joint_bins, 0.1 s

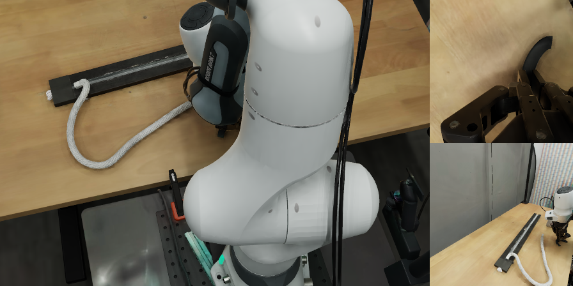R joints -9 17 2 -156 -49 161 -17, 322 -34 9, -14 -22 -97, -85 53 0, 11. Camera -219 135 1057, 43 -9 -90, -20 -98 0

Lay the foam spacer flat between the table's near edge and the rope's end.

128 128 128 128 128 128 128 11
